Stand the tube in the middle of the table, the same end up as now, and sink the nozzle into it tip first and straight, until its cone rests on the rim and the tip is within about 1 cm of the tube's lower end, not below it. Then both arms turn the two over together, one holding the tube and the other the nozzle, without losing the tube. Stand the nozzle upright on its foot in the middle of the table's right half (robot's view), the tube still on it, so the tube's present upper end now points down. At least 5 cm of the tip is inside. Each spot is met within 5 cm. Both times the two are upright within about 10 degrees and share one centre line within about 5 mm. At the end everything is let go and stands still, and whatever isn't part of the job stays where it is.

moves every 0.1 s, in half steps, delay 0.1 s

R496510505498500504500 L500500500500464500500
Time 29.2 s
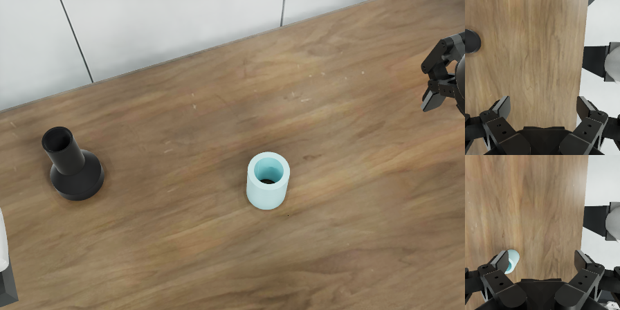C562 R560635321500600504536503407085e604571207 L442637276499600501535501407085e487571164

R493520512498500506500 L500500500500428500500
R487536521496500509500 L502500501500408500500
R486542524496500509500 L504500502500396500500
R481544525495500513500 L502498501500394500500
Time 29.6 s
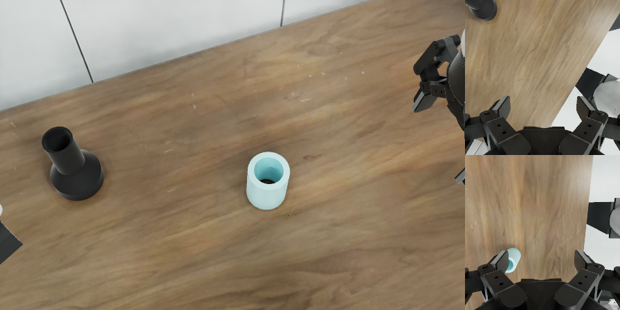C562 R558640324496600502536503407085e603569210 L442637276499600500580501440085e493571166

R481544525495500513500 L503498499502394501500
R481544525494500515500 L497508514498434495500
R481546525494500515500 L489520526491474490500
R482544523493498517500 L479534547486480481500
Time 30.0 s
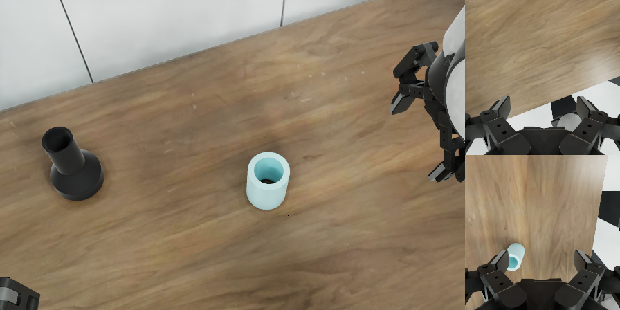C562 R555649328487599498535503406085e602566218 L442638277501600499600499497085e499570173

R482544523494498515500 L473536556485474479500
R479544524494500515500 L477534556487472480500
R478544523494500515500 L479532552486472481500
R478544521493500517500 L481532553484474481500
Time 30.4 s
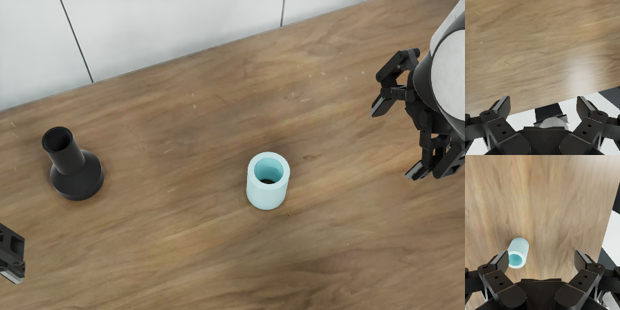C562 R551659333476597493536502407085e601564227 L437647288517598491597485517085e486563191

R480544522493500517500 L477534556485474479500
R478544521495500517500 L477536557485472479500
R476544523494500515500 L480534554484472481500
R476544521494500515500 L482534555484472481500
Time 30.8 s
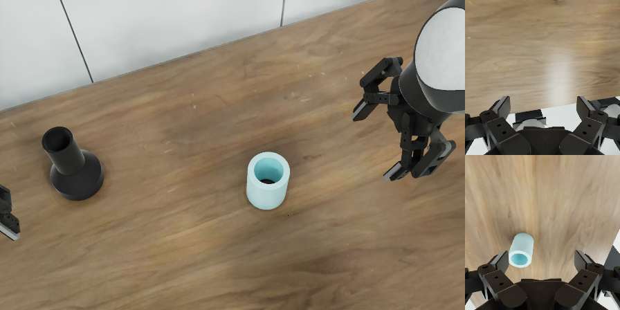C562 R547668337465593489535502406085e598562238 L433655298533593485589474538085e471562209

R476542523494500515500 L481534557487472480500
R476542521495500517500 L480536554485474479500
R475544520493500517500 L483538553485474479500
R477542519494500515500 L486538557485474479500
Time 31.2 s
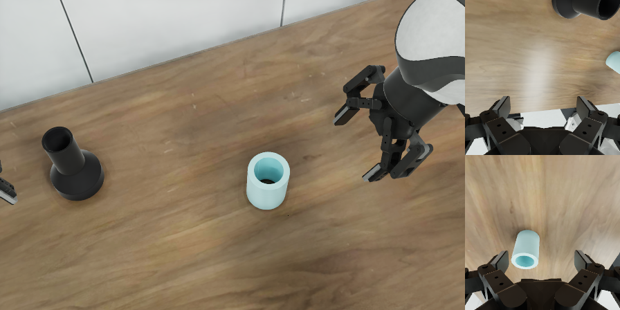C562 R542677340455588485535502406085e593562249 L429663309550585484574468559085e456568223

R477538519494500515500 L486538557487472480500
R480530513496500516500 L485536554485472479500
R482526512493500517500 L486536555484472481500
R485524509493500517500 L489538554485474479500
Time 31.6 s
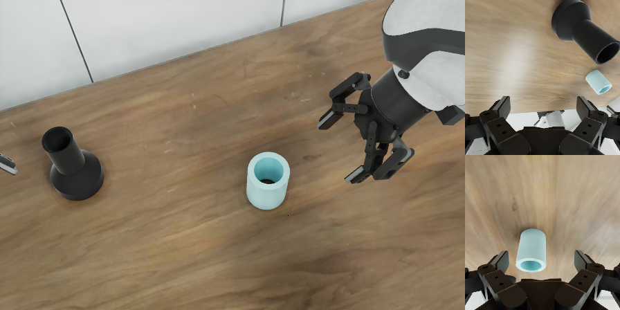C562 R538685343446582481535501406085e588563259 L426672321565575487555466576085e443577235

R485522509494500515500 L489538554487474480500
R488518508494500515500 L490532546487472480500
R489514506494500515500 L492526540486472481500
R490512509493500517500 L498518532485472479500
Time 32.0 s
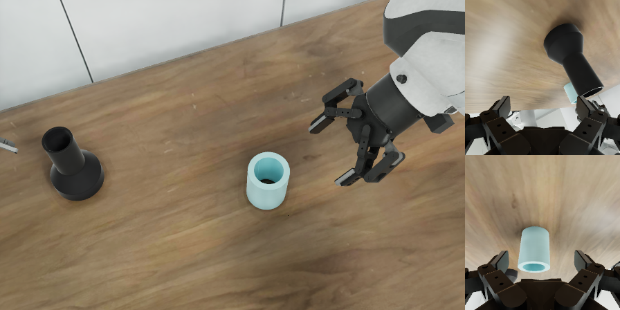C562 R535689344437575477535501406085e584566267 L424680331577563495533468589085e434588244

R493512508495500517500 L499516528485472479500
R491510505493500517500 L498516521487472480500
R496510505494500515500 L497512518486474481500
R494506504494498515500 L500508517486472481500
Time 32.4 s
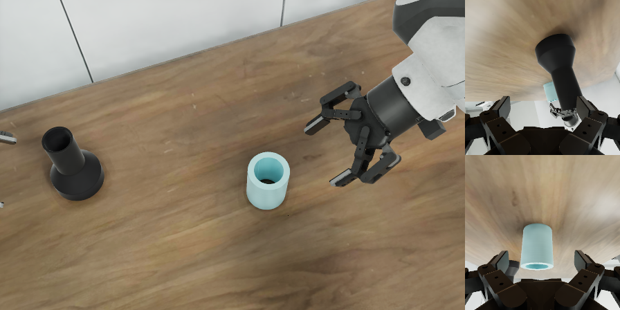C562 R534691345429566474535500406085e582568273 L424683336586551505509475597085e429594246

R493506506494500515500 L500508515487472480500
R496506505495500513500 L500510511487472480500
R496508505497500514500 L500510511487472480500
R494506504495500511500 L499508513486472481500
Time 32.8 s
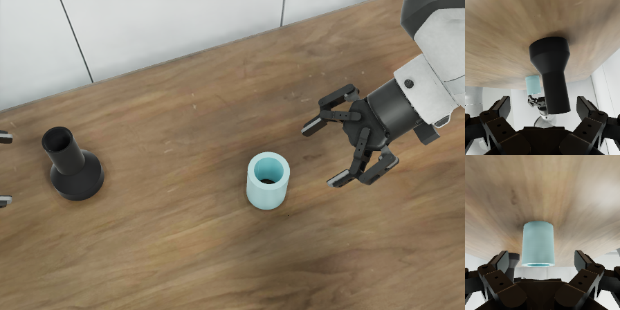C562 R533693345423557471535500406085e581571279 L424685338590539518486486598085e426596245

R494508504495500511500 L502506512486474481500
R494508504496500509500 L501506509489478485500
R494506504497500507500 L501506509492482488500
R498504504 L500504506496490494500
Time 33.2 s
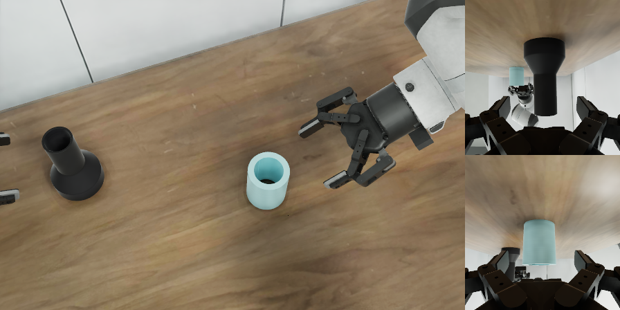C562 R532694345419551470535500406085e580573283 L424686341590530531468498595085e425596244

hold
hold
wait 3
R486506497 L513504505
R474512494 L525510508
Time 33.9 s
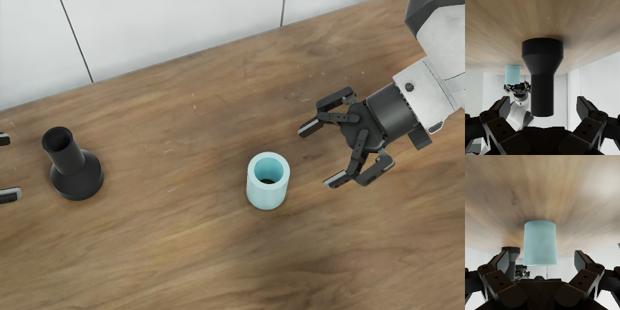C562 R531694346419550469535500406085e579574284 L424687341590529533465500594085e425596244

R458520487 L543516515
R448522483 L551518518
R449516482 L551514518
R452512485 L546510514
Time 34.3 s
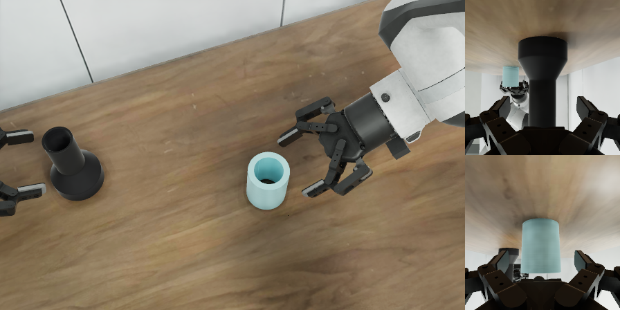C562 R522698343419550469535499406085e577575284 L433690344590529533465500594085e427595246

R461506489 L537504511
R468506489 L530502510
R478504491 L522502509500500500479
R485502494 L517502507500500500479
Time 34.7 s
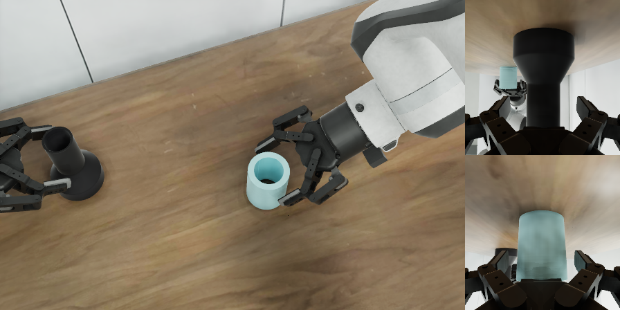C562 R514699340419550469535500406085e574575284 L440691347590529533465500594084e430594247

R491500496500502500460 L509500504500500500460
R494500498500502500460 L506500502500500500460
R497500497500500500460 L504500502500500500460
R500500500500500500460 L502500501500498500460
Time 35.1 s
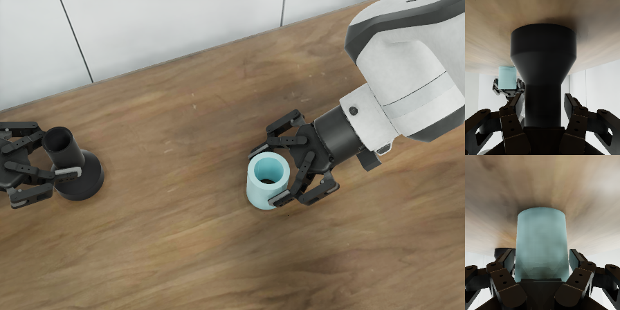C562 R512699339419550470535499406067e574575284 L442691348590529533466500594050e430594248

R500498500500500500460 L500500500500498500460
R500500500500500500460 L501500498500500500460
R500488500500500500460 L501484498500500500460
R500476500500500500460 L500468500500500500460
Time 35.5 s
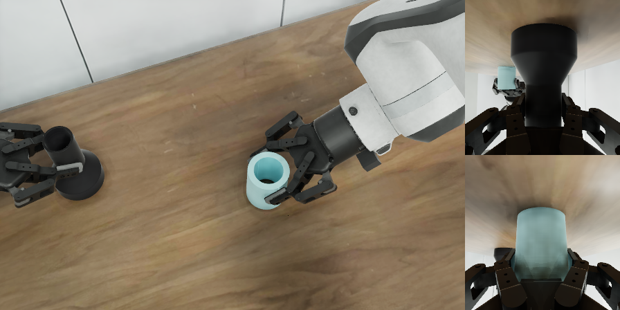C562 R512699339419550470535500406060e574574283 L442691348590529534465500594041e431593247

R501464498 L500450500
R503460497 L501444498
R503472497 L501462498
R502484496 L501478498
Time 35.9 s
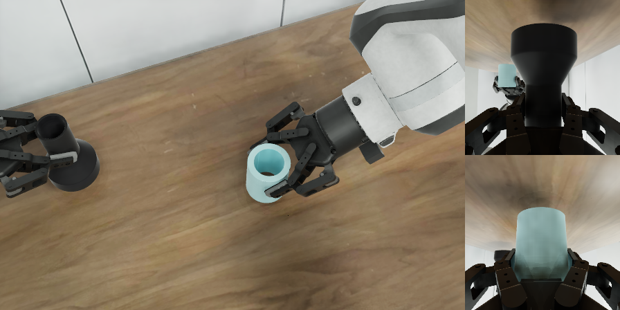C562 R512692340418549470535500406060e576572280 L442681348590529533465500594041e433590245

R502498496 L500492500
L500496500
hold
hold
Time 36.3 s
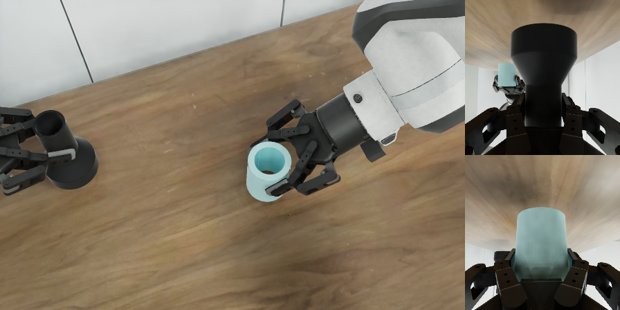C562 R512691339419549470535500406060e576571278 L442680348590529534465500594041e434588244

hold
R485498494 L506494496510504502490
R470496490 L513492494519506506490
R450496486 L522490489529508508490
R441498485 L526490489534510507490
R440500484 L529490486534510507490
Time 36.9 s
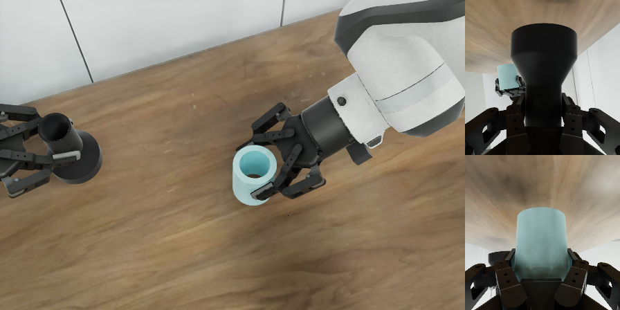C562 R505690337419549469535499406060e575571277 L446678346590527533470483594041e435587243

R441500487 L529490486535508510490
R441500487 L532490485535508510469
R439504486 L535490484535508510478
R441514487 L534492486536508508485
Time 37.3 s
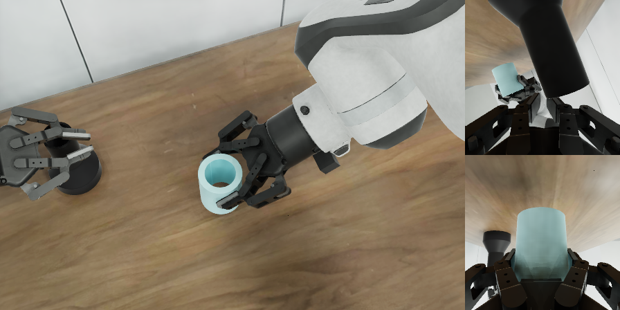C562 R493690333419549469535499406060e572571276 L452675343591524533479457588010e437583241

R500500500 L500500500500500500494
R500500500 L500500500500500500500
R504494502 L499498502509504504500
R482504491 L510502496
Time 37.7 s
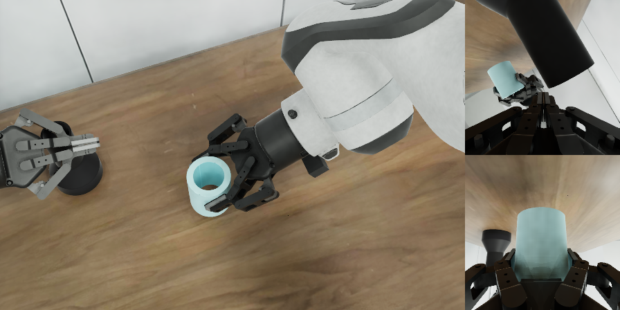C562 R490690333418549470535500406060e571572276 L454674343591523533482449584001e438582240

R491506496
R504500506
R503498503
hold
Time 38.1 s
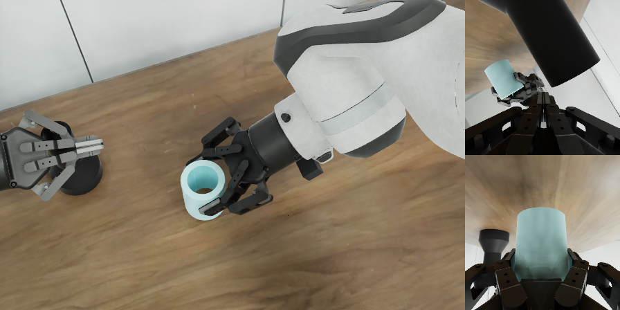C562 R488691332419550470535499406060e570572276 L455674342592523533483448584001e438582240

hold
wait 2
L484496496498498499540
L471490491494498498540
L450484486491498496540
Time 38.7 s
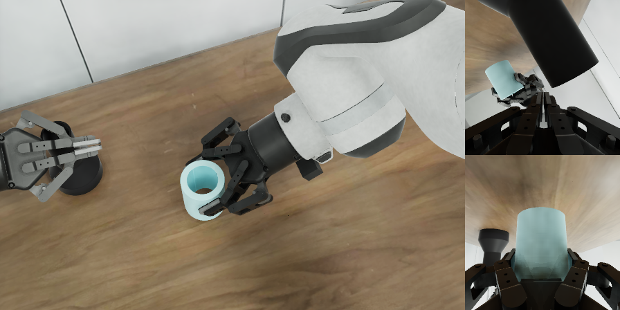C562 R488691332419550469535499406060e570572276 L453674342591523534482449584008e438582239

L442486483488500497540
L435498489488498497540
L438510494486498497540
L445522502484498496540
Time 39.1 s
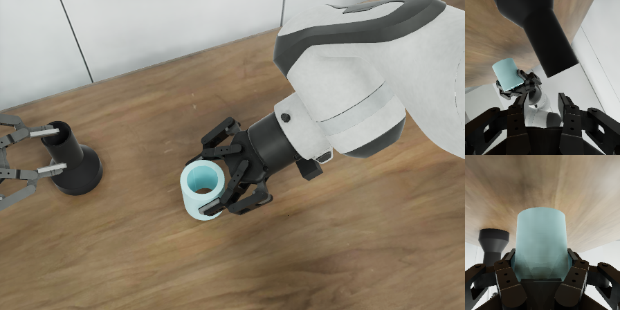C562 R488691332419550470535499406060e570572276 L441672339591524534479457588044e435583238

L450524506484498496537
L462524508484496496528
L469524507483496495519
L478522506483498495510
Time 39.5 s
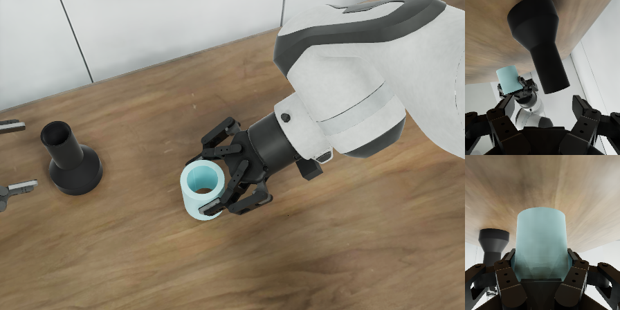C562 R488691332419550470535500406060e570572276 L431678340590526534474468591079e430589241

L482520508484498496500
L486516507484496496500
L487514506484496496500
L489512506484496498500
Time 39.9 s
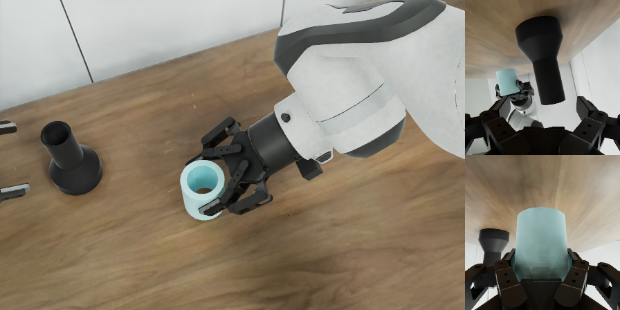C562 R488691332419550470535500406060e570572276 L428681342590527534471480593085e427593243

L491512505484496498500
L494510504486496497500
L494510504486496497500
L492510503488496497500
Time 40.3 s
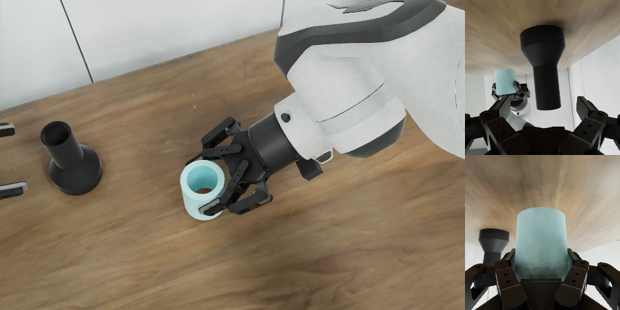C562 R488691332419550470535500406060e570572276 L427683343590528534467491594085e427594244

L493510506490498498500
L494510504490498498500
L492510503493498497500
L496506500
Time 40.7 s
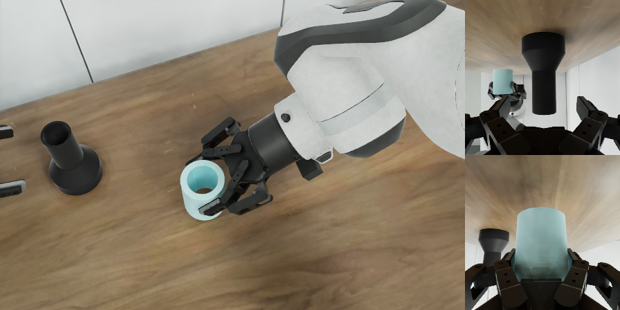C562 R488691332419550470535500406060e570572276 L425685343589529534465499594085e427595245

hold
hold
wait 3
L514508508
L530516512
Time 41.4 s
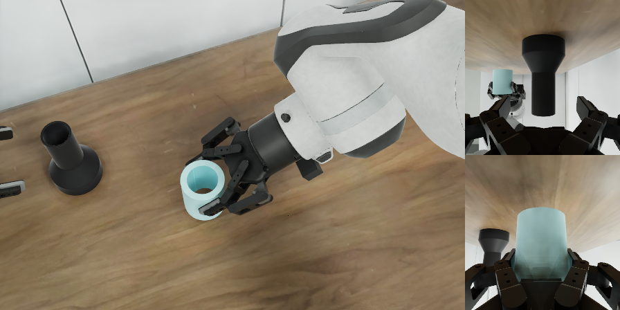C562 R488691332419550470535500406060e570572276 L425686344589529534464500593085e426596246

L548522520497502501500
L556524523
L549514522
L543510517
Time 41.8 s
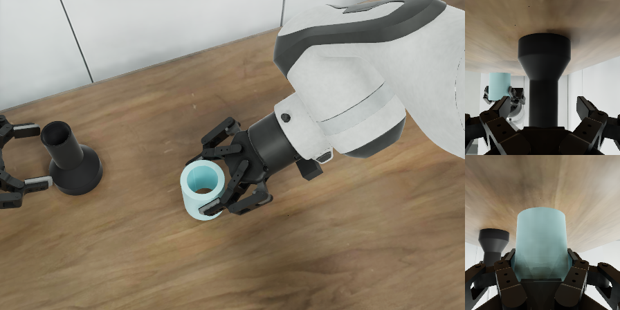C562 R488691332419550470535500406060e570572276 L435690347590529532466501594085e429596248

L530504510502500501479
L523502507502500501479
L514500503500498500460
L510500502500498500460
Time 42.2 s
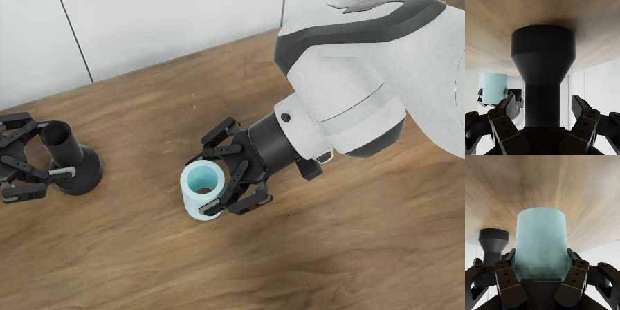C562 R488691332419550470535500406060e570572276 L441691350590529533466501594068e430596250

L504500500499500502460
L502500501499500502460
L500500500499500502460
L501500498500500500460
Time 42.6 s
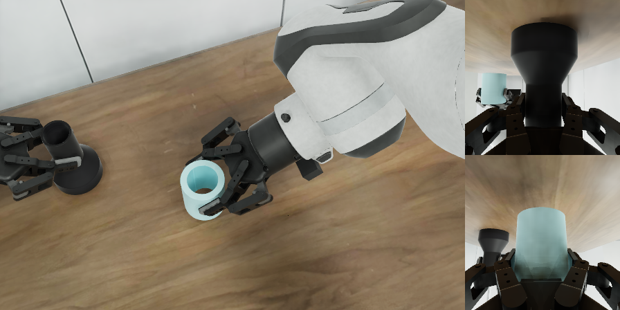C562 R488691332419550470535500406060e570572276 L442691350590529533465501594042e431596250

L501484498500500500460
L501470498500500500460
L501450498
L501444498
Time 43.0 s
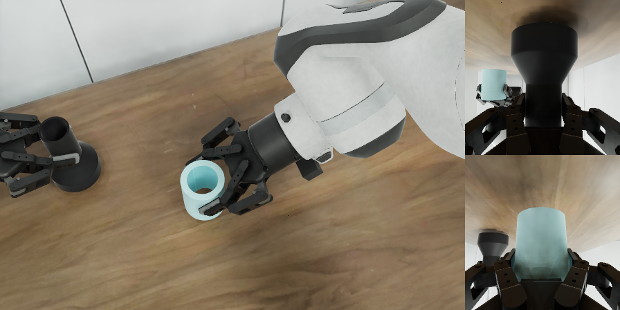C562 R488691332419550470535500406060e570572276 L441687350590529533466501594042e432594249

L501460498
L503478499
L503494499
hold
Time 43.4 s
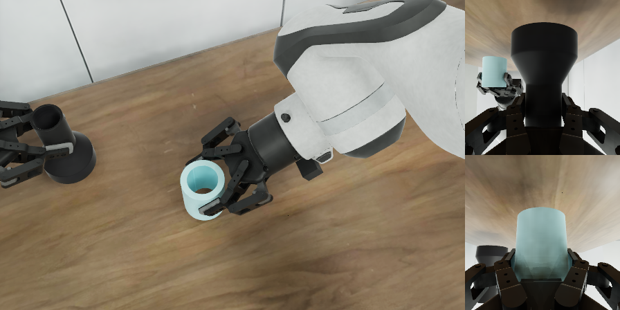C562 R488691332419550470535500406060e570572276 L441680350590529533466501594042e434590246

hold
hold
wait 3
R487498499 L508498497511504505490
R476496497 L514494493521506506490
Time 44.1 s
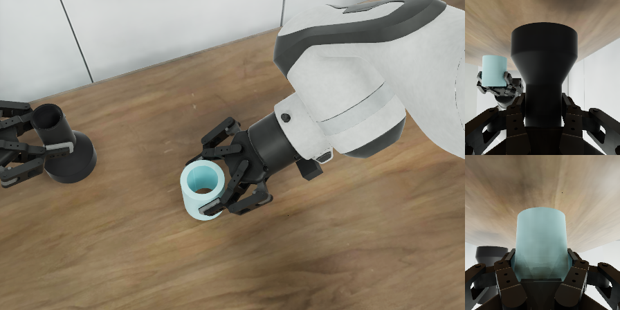C562 R488691332419549470535500406060e570572276 L442679350590529533466499594042e434590246

R471512497 L522492489527508507490
R475530498501498498490 L524490488534508507490
R488540502 L529490486536510508490
R494534504 L533490483535508510490
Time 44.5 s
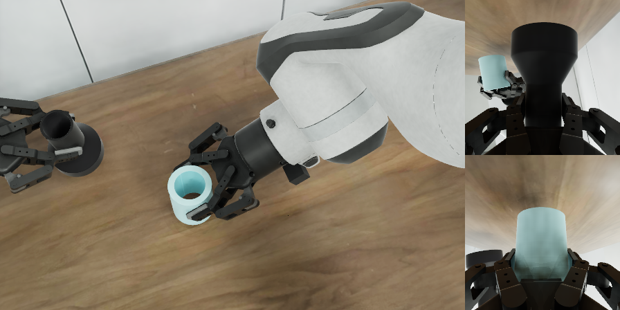C562 R483694331419550469536500407060e567573278 L446677348591526533473477593042e435587244

R498520504 L533490483533508509490
R499516502 L533490483535508510490
R499512502 L532492485536508508490
R499510502 L532492485536508508490
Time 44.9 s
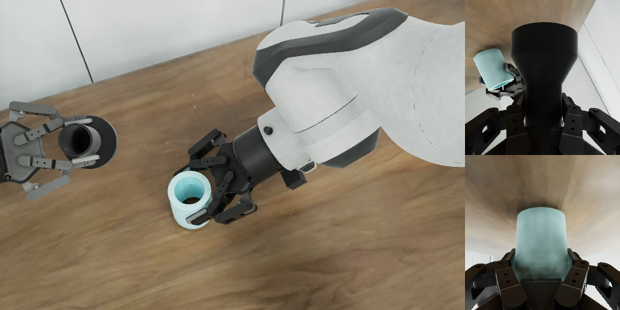C562 R483698331419550469536500407060e565576280 L453675344591524533482451586042e438583241

R497506503500500500525 L535494484536508508490
R497504503500500500525 L534494486535508510490
R503502503500500500525 L534494486535506510490
R510498506499500502518 L534494486537506509490
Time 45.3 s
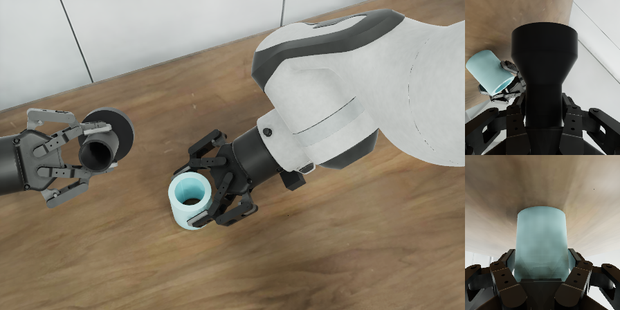C562 R483699331419550469536500407071e565576281 L461673341592521533491430570042e440580239

R522490509498500504509 L534496486537506509490
R529484509498500506500 L534498486536506508490
R535476510498500506500 L533496488535506510490
R537472511497498507500 L536496486535506510490
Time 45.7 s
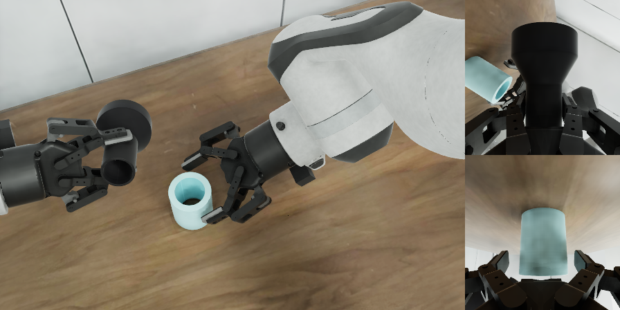C562 R487697333417547470535500406084e567575281 L468672338593517533499413549042e443578237

R535468510497498507500 L535498488536504508490
R534466512497498507500 L535500488537504509490
R527464507495498507500 L530504490537504509490
R526460506495498507500 L529502492537504511490
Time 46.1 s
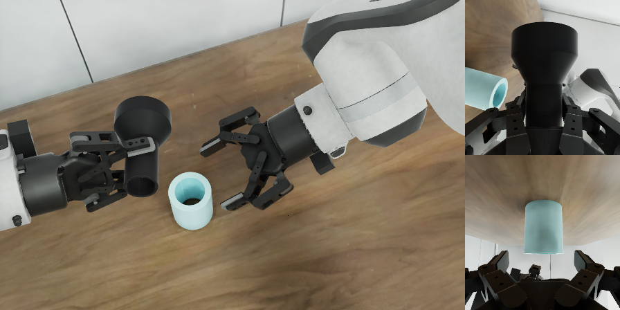C562 R494690336415542468535500406084e572573280 L475671336593514534506403523042e445576236

R524458505497500507500 L526502495535504510490
R522458505497500507500 L526502495535504510490
R517458500496498505500 L521502496537504509490
R514462503496498505500 L519504497537504509490
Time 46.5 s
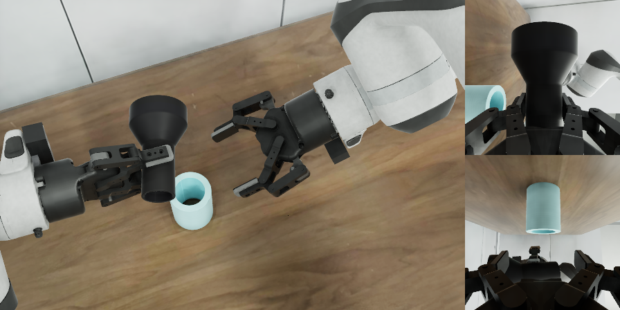C562 R498680337412536468535500406084e576571277 L481672334593512534514401496042e447575236

R509464504 L518504499536504508490
R508468501498500504500 L517504500536504508490
R507474499497498503500 L514504502536502508490
R505476498 L513504501537502509490
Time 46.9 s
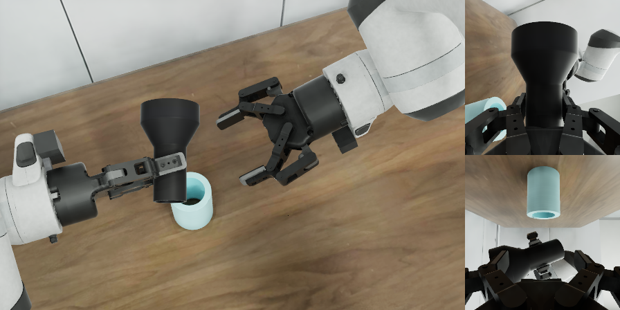C562 R500673338411533467535500406084e578569275 L485672334594509534520407469042e447576236

R506480500499498502500 L511504500537502509490
R504480502 L511504500536502508490
R503484499497500501500 L508504501536502508490
R503488499 L510504502537502509490
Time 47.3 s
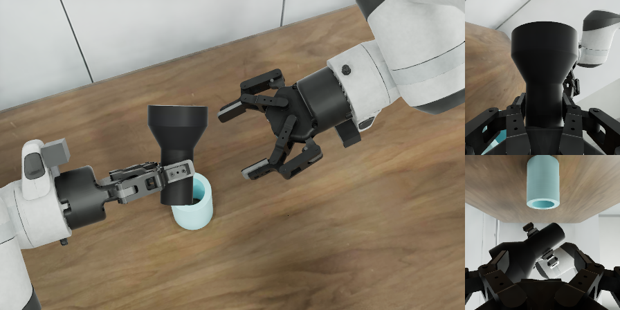C562 R500668338411531467535500406084e579568273 L487673333594506535525421445042e446577237

R503488499499500502500 L507504503537502509490
R503486499 L507504503536502508490
R503490499497500501500 L505504504536502508490
R503492499 L505502504537500509490
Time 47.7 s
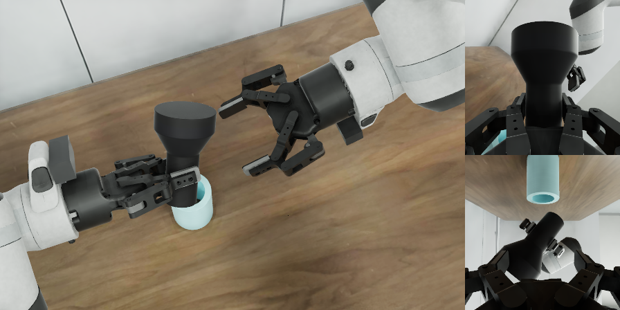C562 R501666338411530467535500406084e580568272 L488673333594503534529441425042e445578238

R502492501 L505502504537500509490
R502492501499498502500 L506502502536500508490
R500490500 L506504502536500508490
R502494501 L505504504537500509490
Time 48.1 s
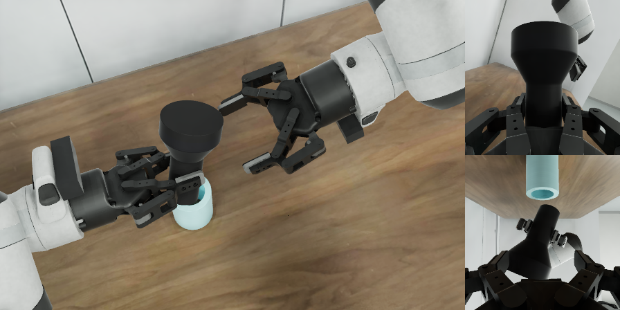C562 R501664338410529466535500406084e581567271 L490673334594500535533466412042e444579239

R502494501 L505504504536500508490
R503492499 L505502504534498507490
R503492499497500501500 L505504504530498506490
R503494499 L506504502524500505490
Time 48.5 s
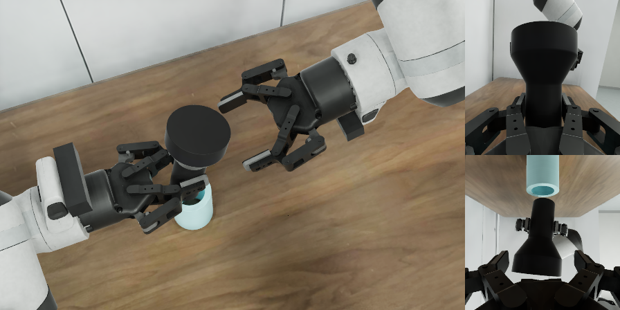C562 R501662338410528466535500406084e581567271 L491674334594497535535492407042e443580241

L504502502512500503490
hold
hold
hold
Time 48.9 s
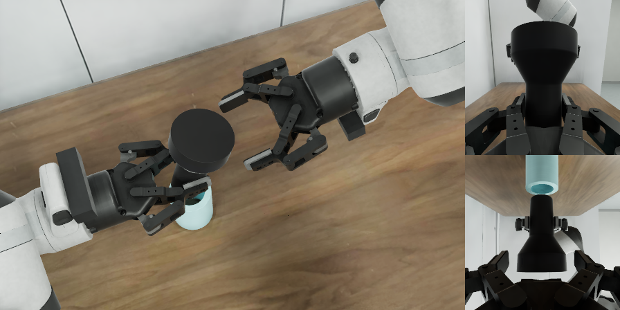C562 R501662338410528466535500406084e581567270 L491674334594496535535499406042e443581241

R487494495
R476490490
R470488490
R473492491
R481494492
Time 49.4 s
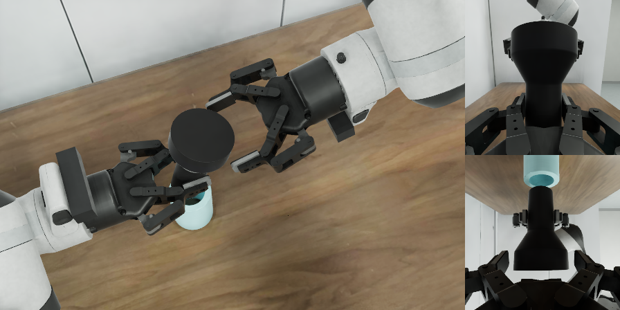C562 R496660336410527466536500407084e581567269 L491674334594496535535499406042e443581241

R483496493
R487496495
R488498497
R490498498
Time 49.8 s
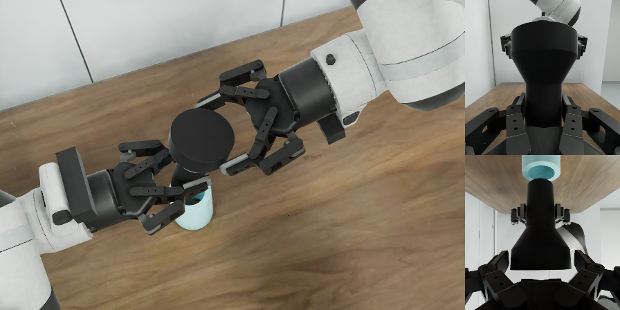C562 R493659335410527466535499406084e580566268 L491674334594496535535499406042e443581241

R488498497
R489498495499500502500
R491498496
R491498496
